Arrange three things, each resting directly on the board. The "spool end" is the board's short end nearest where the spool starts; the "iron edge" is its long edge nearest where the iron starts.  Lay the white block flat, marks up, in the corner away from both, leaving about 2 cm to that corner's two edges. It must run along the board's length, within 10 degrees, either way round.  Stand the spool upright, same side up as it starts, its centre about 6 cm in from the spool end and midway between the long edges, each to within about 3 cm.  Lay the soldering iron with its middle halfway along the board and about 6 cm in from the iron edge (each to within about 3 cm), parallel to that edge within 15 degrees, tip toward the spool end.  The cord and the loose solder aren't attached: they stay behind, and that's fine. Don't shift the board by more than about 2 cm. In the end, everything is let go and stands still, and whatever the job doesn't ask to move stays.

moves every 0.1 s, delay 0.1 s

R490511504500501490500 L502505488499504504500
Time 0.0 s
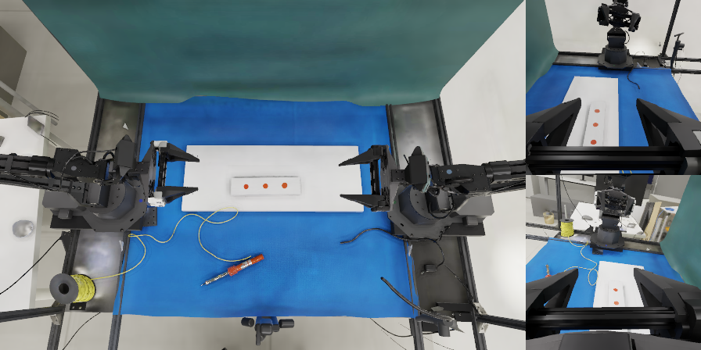C572 R546678305400503499499483599065 L461680309600509501501496400065

R481522507500503479500 L503510477497509508500
R473526510500504473500 L502516455496516515495
R470526511499504470500 L501519439495521519495
R469527510499504470500 L492521427497525523494
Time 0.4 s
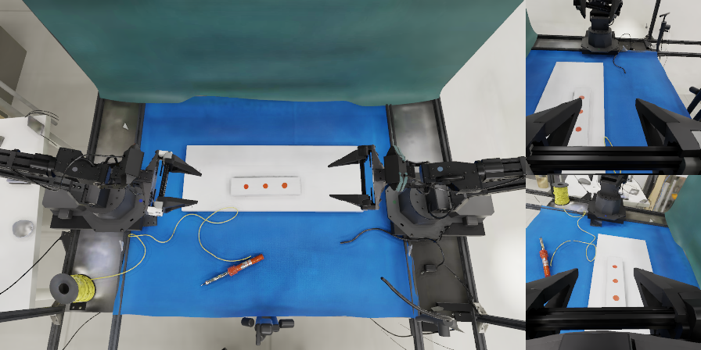C572 R540687308404530502497483599065 L461686299597522488489493401062

R469526511498504470500 L484523423498526525500
R469526511498503470500 L472523426502526525494
R469525511498503470500 L464522429504526525500
R468525510497503470500 L455520436507525525494
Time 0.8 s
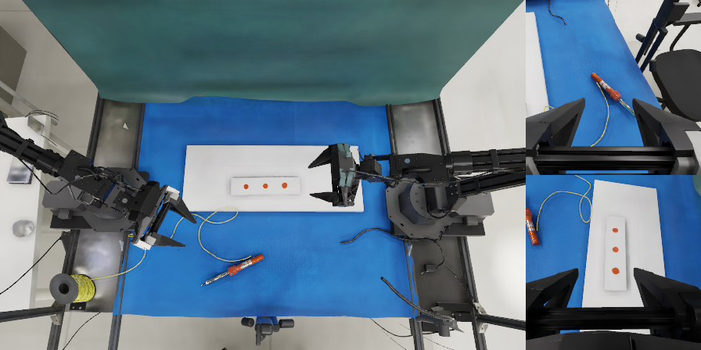C572 R530700312424565505495486599065 L454697273576551460462484409055

R468526510497503470500 L449518441509524524500
R467525512497503470500 L441516450512523522495
R466526512497503470500 L437514457514523521500
R465527512497503471500 L434511467517522518494
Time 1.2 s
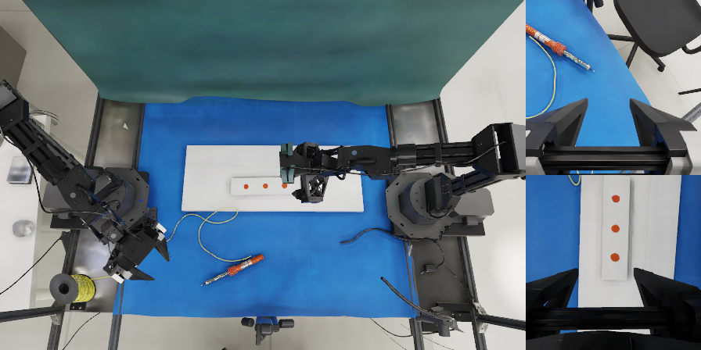C572 R519713316457590505494492599065 L435707254542576451443480420048

R464528512496502471500 L432509475518521517500
R467529511496502475500 L431506485520521514494
R471530510496502478500 L431504493522521512500
R481528506498501488500 L435501501522520508495
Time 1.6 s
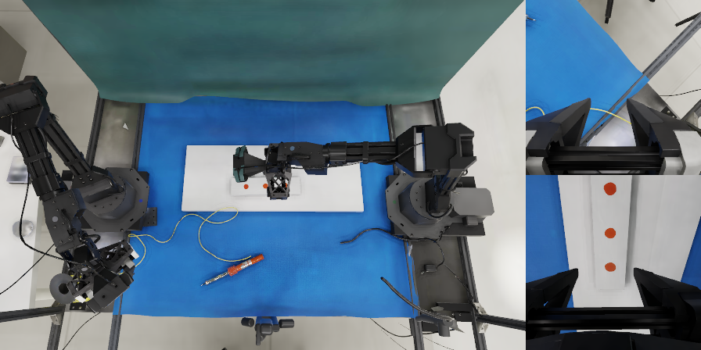C572 R507728320494600501495499600065 L410712246512593465427484433041

R488524502 L439498506522519506500
R492508500 L451495509518516503500
R493495500500499504500 L460494510515513501500
R495487500500499504500 L473493507511509500500
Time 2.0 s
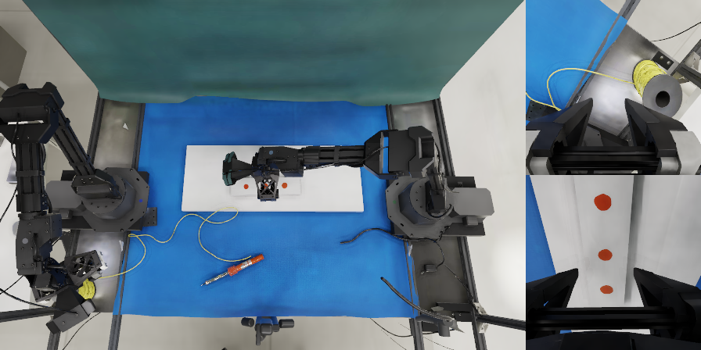C572 R504740321503600499496501600065 L390714249500600490415495448037

R496486500500500504500 L481493504507506499500
R496486500500500504500 L491493501503503499500
R496486499500500503500 L497493499
R497486500 L499494497
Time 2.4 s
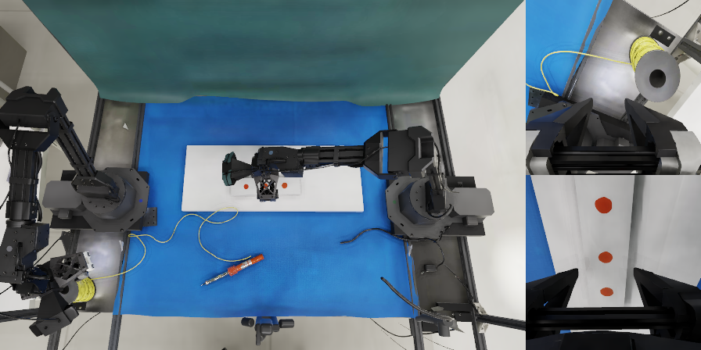C572 R504740321502600499496501600065 L384714251500600500411500454037

R497487500 L500494497
R497489500 L500494497
R497493500 L500494496
R498496500 L499495497
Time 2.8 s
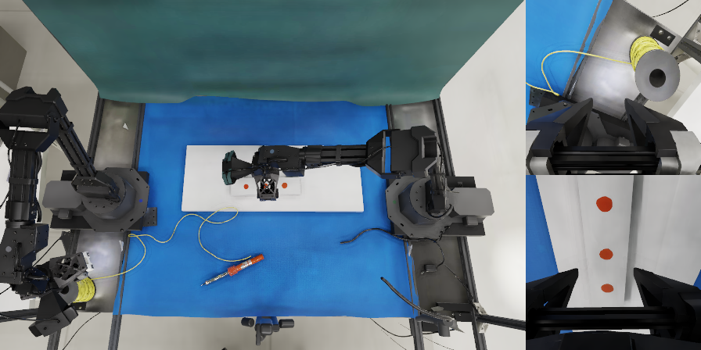C572 R504737321501600499496501600065 L384713251500600500411500454037

R498498500 L499497499
L500498499
hold
hold
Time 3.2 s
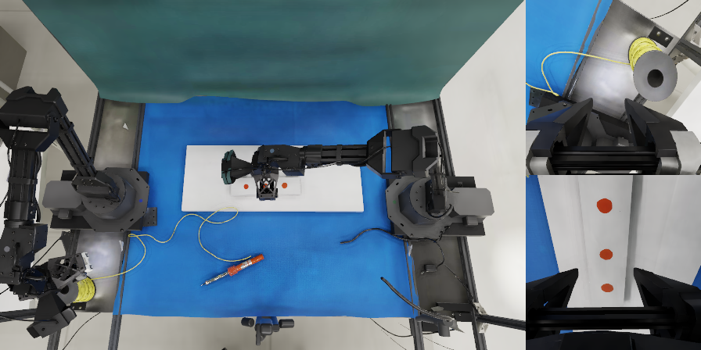C572 R503737321500600499496501600065 L384713251500600499411500454037

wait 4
R500509500
R500518501501500501500
R502529500
R505537500
R506532499500500497500
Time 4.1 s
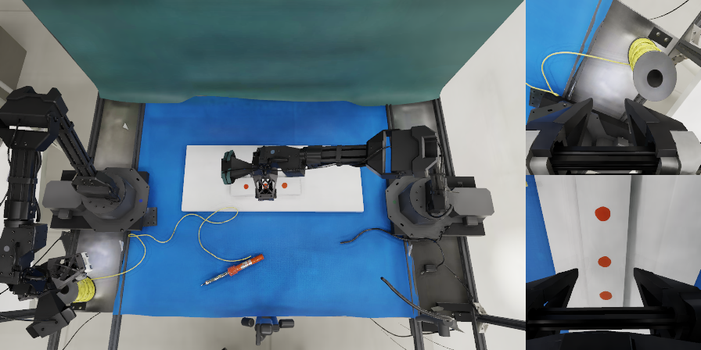C572 R502739321496600500496500600065 L384712250500600499411500454037

R507523499499500496500
R507515499499500497500
R507514499500500497500
R507514499500500496500
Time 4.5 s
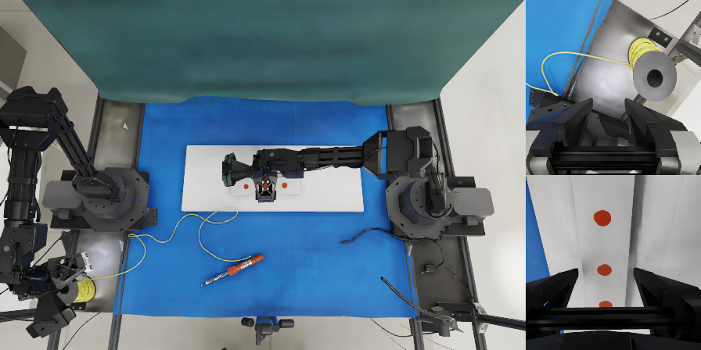C572 R501743321496600500496500600065 L384712250500600499411500454037

R507513500500500496500
R506510499
R504506500
R502503500500500499460
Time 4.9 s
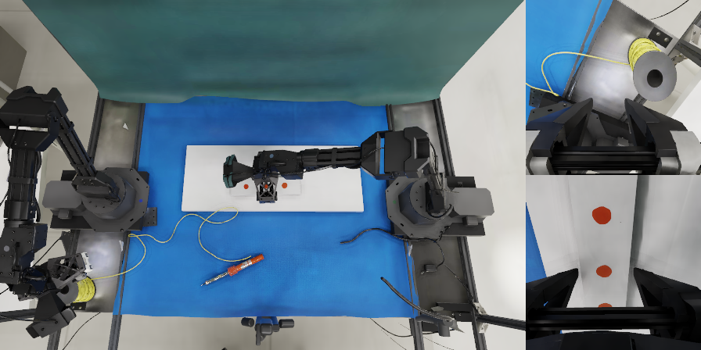C572 R503746321499600500495500600065 L384712250500600499411500454037

R501502500500500500460
R501501500500500500460
R500501500500500500460
R500501500500500500460
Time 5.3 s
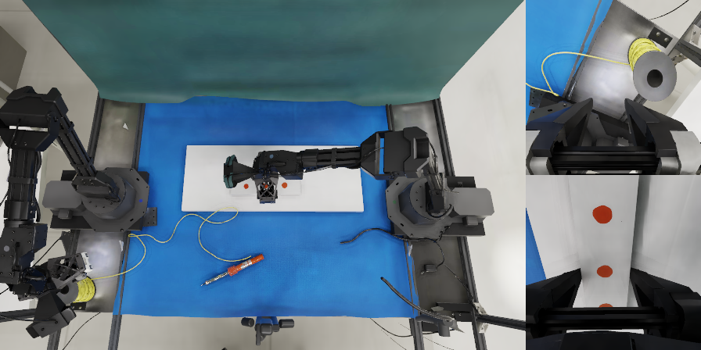C572 R503746321499600500495500600054 L384712250500600499411500454037

R500492500
R499482500
R498476500
R494469500
R492471501500500504490
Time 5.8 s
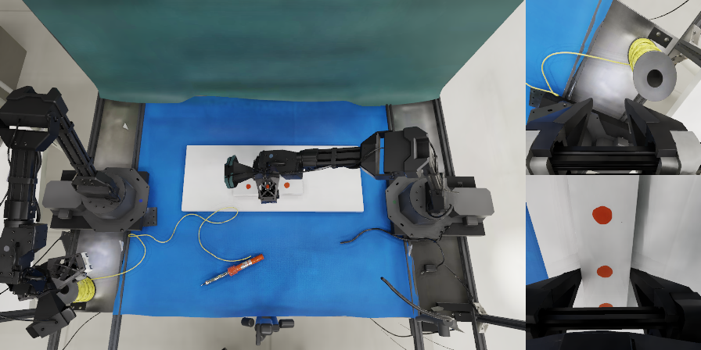C572 R505745321503600499495501600054 L384712250500600499411500454037

R492477501500500504490
R492482501501500504490
R492484500501500505490
R491484501501500505490
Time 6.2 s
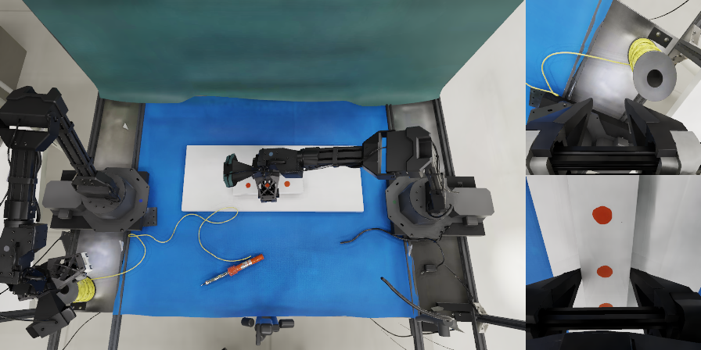C572 R505742321504600499495501600054 L384712250500600499411500454037

R492484501500500505490
R494487501500500503490
R496492500
R498496499
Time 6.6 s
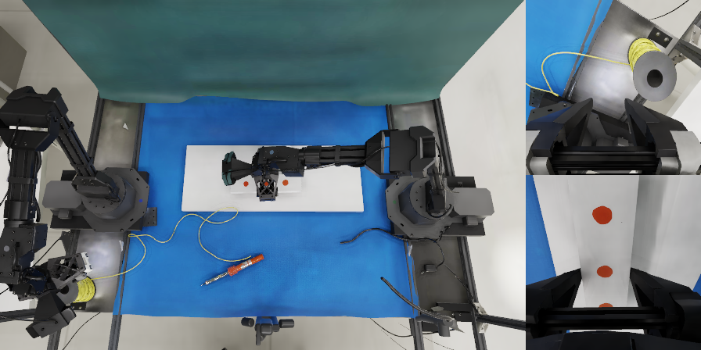C572 R503739321500600500495500600054 L384712250500600499411500454037

R499499500
hold
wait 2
R513500508 L499501498500488501500
R528501515500501500490 L497502495501477501500
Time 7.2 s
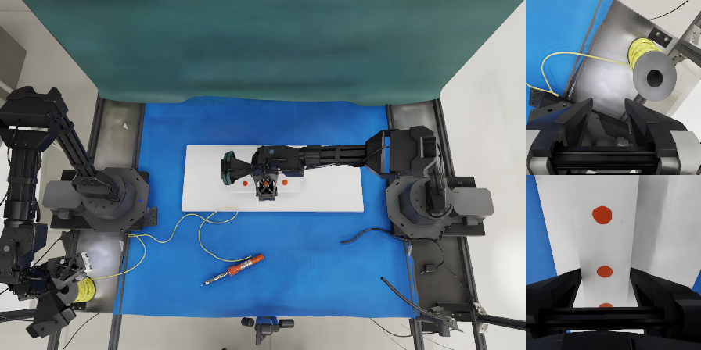C572 R503738321500600500495500600054 L384712250500600499412499452037

R547502524 L496503493501471502500
R558505530 L496503493502470503500
R564506532500502498490 L497503493502470503500
R566507532500502498490 L497504492502469503500
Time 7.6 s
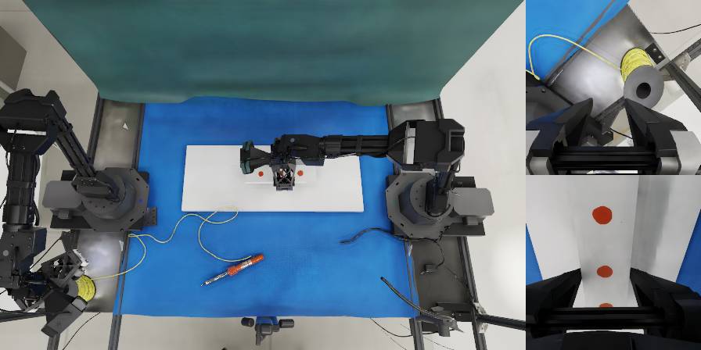C572 R517736330498600500496500600054 L382713248498600499434498425037

R567508530 L497504493502469502506
R567508529499501498490 L497505494502469502506
R560514525499502497490 L497505494502470502506
R554520522499502497490 L497505494502470503500
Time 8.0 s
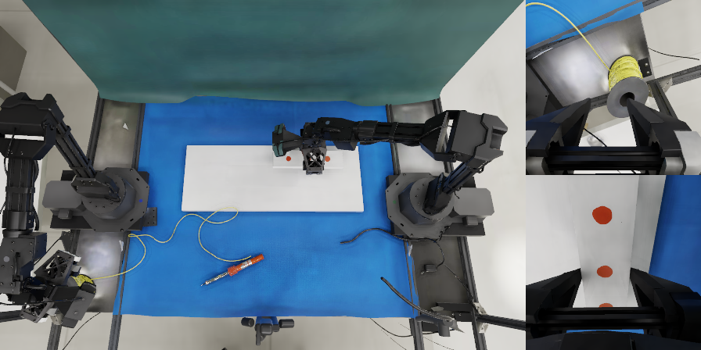C572 R538736342497600501498499600054 L381713246495600499469498405043

R536526511499501497490 L496505493502469503500
R519528502498500497490 L495505493502469503500
R509526496498499496490 L492507492501469503500
R508526494498499496490 L491509491500470503500
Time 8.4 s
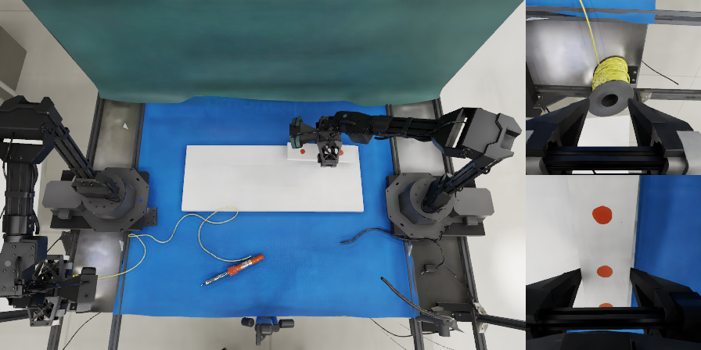C572 R547740347496600502500498600054 L380715243493600497508498400045

R510522494497499495490 L488510492500470503500
R509519493497499495490 L487512494500471503500
R509516494497499495490 L487515497501472503500
R509515494497499495490 L489518499502473503500
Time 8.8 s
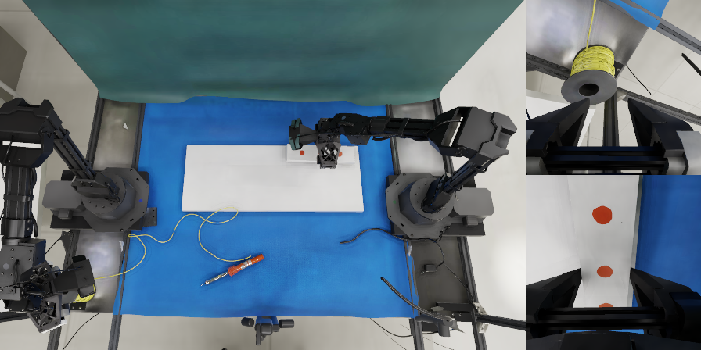C572 R547742347495600502500498600054 L377716239491599491547496412045

R509515494498499495490 L491524502502484502500
R509515494498499495490 L492529503502494501500
R506511495498499497490 L495523505
R504507497 L497515507503500500500
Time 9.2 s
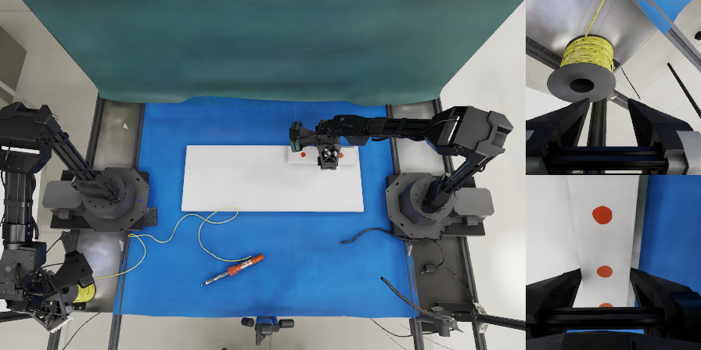C572 R549745347498600500499500600054 L374722237491599488563496422045

R502503497 L499508507503500500500
R501501499 L499508508504500500500
L499507508503500500500
L499507508503500500500
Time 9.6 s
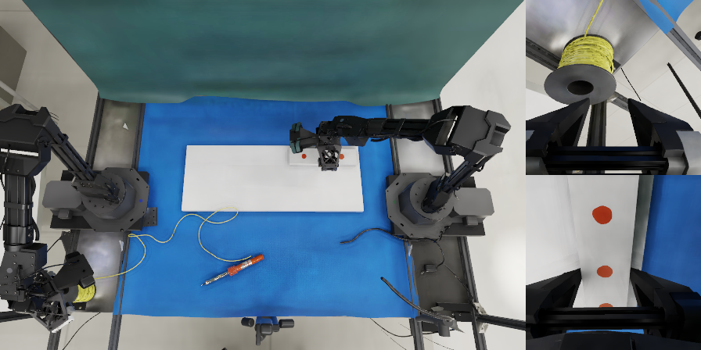C572 R549746346499600500499500600054 L373723237491599488563496422045

L499505506
L499503503
L500502502
hold
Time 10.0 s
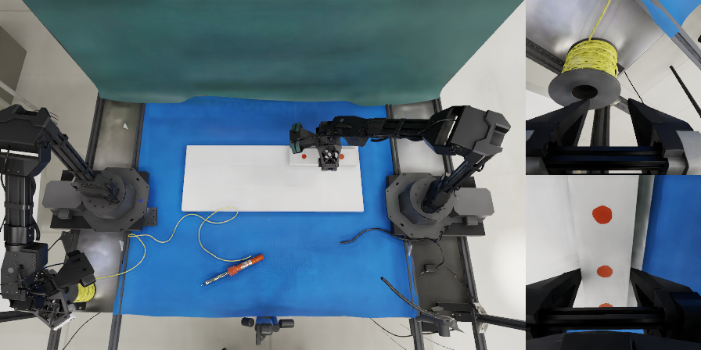C572 R549746346499600500499500600054 L373724238491599490563498422045

hold
hold
hold
R500500499500500500514 L500504502
R500500500500501500512 L500508504
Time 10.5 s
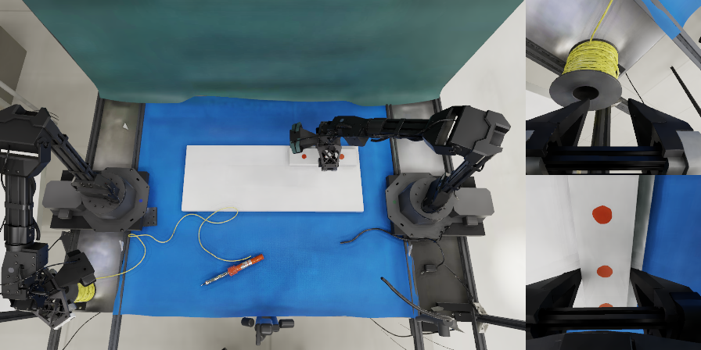C572 R549746346499600499499501600054 L373725239491599490563498422045

R499494500500501500510 L500510502
R497488501 L499509500
R497476502 L499508499
R495466503 L499508498
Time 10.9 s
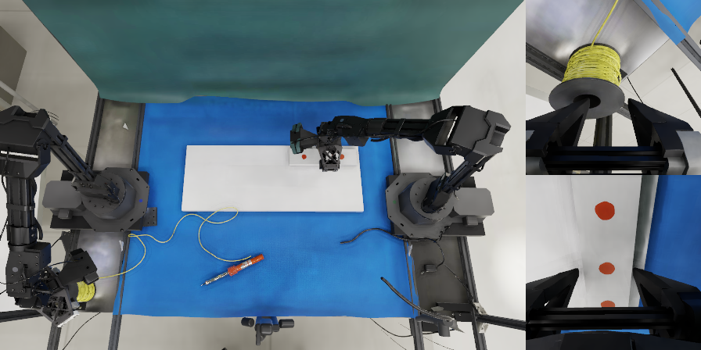C572 R550745345501600498499502600064 L373728239491599490563499422045

R499459502 L498508498
R505459499 L498509499
R519458490 L499507500
R532459484 L499506501
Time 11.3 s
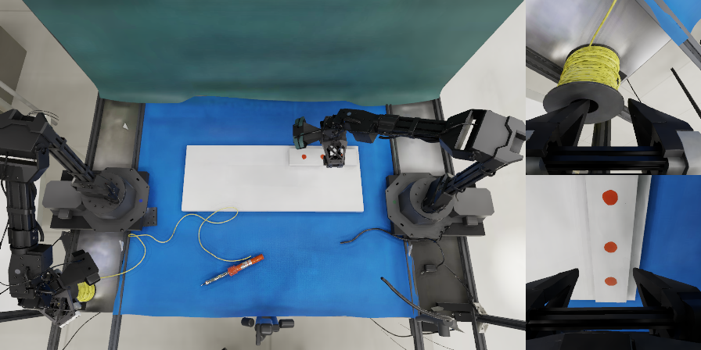C572 R552733344501600498498502600064 L373730239490599490564498423045

R542463478 L500504502
R545466476 L500503502
R538473480 L500503502
R531479485 L500503502
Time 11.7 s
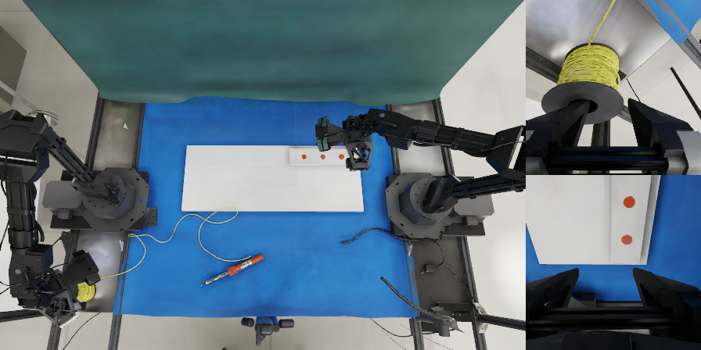C572 R565720337499600499498501600064 L373730238490599489564498423045

R518489492 L500504502
R508496497 L500503502
R503500500 L500503502
L500503502
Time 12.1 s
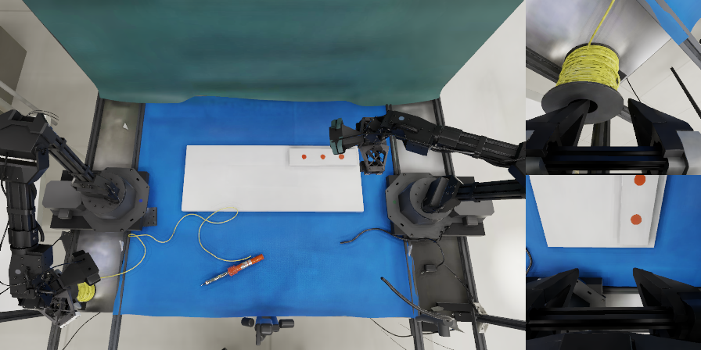C572 R571716333499600499498501600064 L373730238490599489563498423045

L500503502
L500503502
L500503502
L500503502
